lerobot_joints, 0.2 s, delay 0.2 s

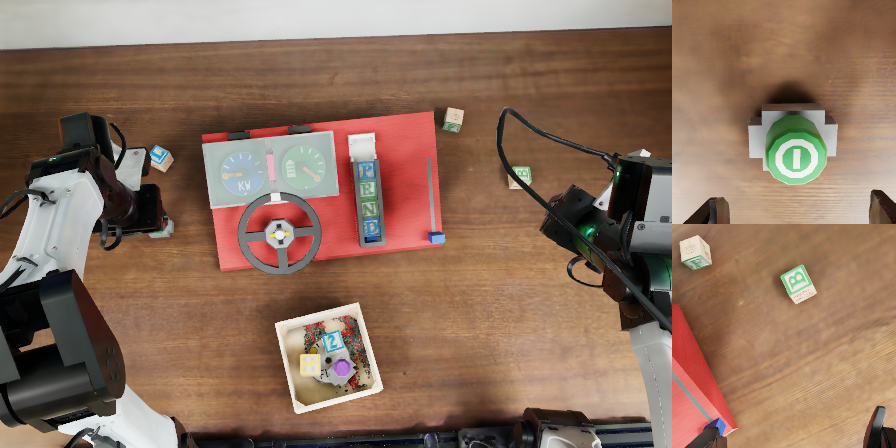R joints -7 62 62 -53 0 28, 288 -285 231, 60 -7 -80, -44 -87 -25, 50. L joints 12 105 75 -50 4 11, 365 316 70, 16 -4 -99, 6 -100 5, 51. Camera 34 36 895, 36 -2 -93, -4 -100 1
{"right_j1.pos": -6.5, "right_j2.pos": 61.8, "right_j3.pos": 61.9, "right_j4.pos": -53.4, "right_j5.pos": 0.3, "right_j6.pos": 27.5, "right_grip.pos": 50, "left_j1.pos": 12.2, "left_j2.pos": 105.3, "left_j3.pos": 75.0, "left_j4.pos": -50.5, "left_j5.pos": 3.7, "left_j6.pos": 10.8, "left_grip.pos": 51}

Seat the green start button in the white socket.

{"right_j1.pos": -6.5, "right_j2.pos": 61.8, "right_j3.pos": 61.9, "right_j4.pos": -53.4, "right_j5.pos": 0.3, "right_j6.pos": 27.5, "right_grip.pos": 50, "left_j1.pos": 11.1, "left_j2.pos": 106.6, "left_j3.pos": 77.1, "left_j4.pos": -51.2, "left_j5.pos": 1.9, "left_j6.pos": 11.5, "left_grip.pos": 53}
